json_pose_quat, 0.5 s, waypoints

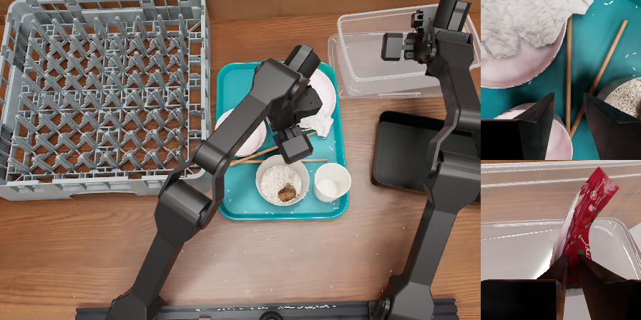R 621 -401 74, 65 -16 -74, -12 -99 11, 8. L 394 -57 84, 4 -14 -99, -93 -36 1, 28. Camera 35 31 911, 34 1 -94, -2 -100 -2
{"right": {"position": [0.621, -0.401, 0.074], "rotation": [0.073, 0.933, -0.035, 0.351], "gripper": 0.008}, "left": {"position": [0.394, -0.057, 0.084], "rotation": [0.046, 0.823, -0.563, 0.055], "gripper": 0.028}}

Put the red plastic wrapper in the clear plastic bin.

{"right": {"position": [0.620, -0.400, 0.073], "rotation": [0.072, 0.933, -0.038, 0.351], "gripper": 0.000}, "left": {"rotation": [0.046, 0.824, -0.563, 0.054]}}
